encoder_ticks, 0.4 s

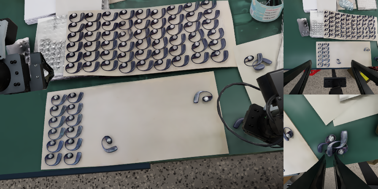R joints 12 65 29 -40 -9 42, 190 -181 34, 20 21 -96, -45 -85 -28, 22. L joints 13 76 97 -84 7 11, 271 292 311, 47 -2 -88, -1 -100 2, 98. Camera 7 -22 732, 41 16 -90, -4 -98 -20
2187,2791,2375,1598,1942,2525,22,2198,2918,3155,1092,2128,2179,98

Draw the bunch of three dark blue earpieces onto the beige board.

2185,2814,2355,1633,1937,2512,21,2198,2918,3155,1092,2128,2179,98
